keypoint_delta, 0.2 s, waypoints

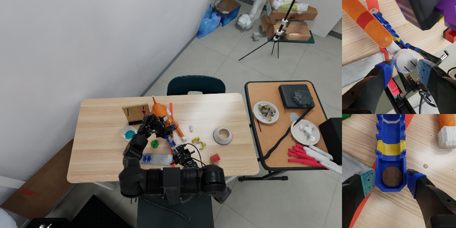R 22 1239 365, -36 70 62, 88 2 48, 38. L -24 1157 433, 52 83 -20, 84 -54 -2, 30. Camera 1276, -1 89 46, 100 1 0

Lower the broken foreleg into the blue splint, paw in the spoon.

R492503513532500517465499481 L500500500475516500525484499
